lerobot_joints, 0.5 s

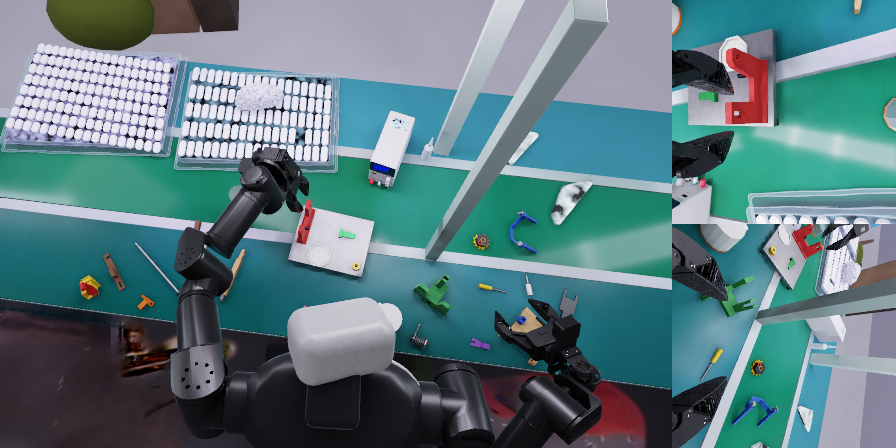R joints 33 -7 -61 -138 -1 43 78, 258 -452 239, 74 30 -60, 36 -93 -2, 92. L joints -63 21 -59 -56 162 -15 83, 566 127 131, -6 -26 -97, 98 -21 0, 47. Camera 49 -5 1389, 34 2 -94, 5 -100 0
{"right_j1.pos": 32.7, "right_j2.pos": -7.3, "right_j3.pos": -60.5, "right_j4.pos": -138.1, "right_j5.pos": -1.4, "right_j6.pos": 42.8, "right_j7.pos": 78.0, "right_grip.pos": 100, "left_j1.pos": -62.5, "left_j2.pos": 21.1, "left_j3.pos": -58.6, "left_j4.pos": -55.7, "left_j5.pos": 162.1, "left_j6.pos": -15.5, "left_j7.pos": 82.7, "left_grip.pos": 51}

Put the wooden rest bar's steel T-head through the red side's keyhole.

{"right_j1.pos": 32.7, "right_j2.pos": -7.3, "right_j3.pos": -60.5, "right_j4.pos": -138.1, "right_j5.pos": -1.4, "right_j6.pos": 42.8, "right_j7.pos": 78.0, "right_grip.pos": 100, "left_j1.pos": -62.8, "left_j2.pos": 22.0, "left_j3.pos": -58.3, "left_j4.pos": -57.1, "left_j5.pos": 162.3, "left_j6.pos": -16.3, "left_j7.pos": 83.6, "left_grip.pos": 51}
